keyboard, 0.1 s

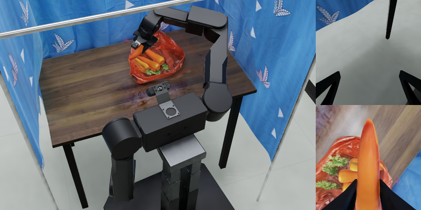R -82 1236 1424, -31 95 7, -79 -30 53, 35. L -84 1625 1312, 21 53 82, 94 13 -33, 99. Base. Camera 1400, 0 76 66, 100 0 0

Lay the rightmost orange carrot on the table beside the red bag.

R> a7 f1 s8 q4 x35
